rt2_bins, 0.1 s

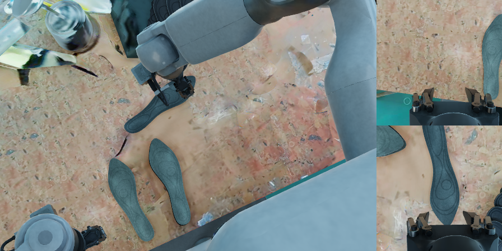R 464 -110 63, 3 -14 -99, 99 15 1, 71. L 178 256 121, -3 3 -100, 12 -99 -3, 65. Camera 122 25 1130, 21 -10 -97, -42 -91 0

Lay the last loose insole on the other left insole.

0 128 130 124 129 127 128 0 128 128 128 128 128 128 65
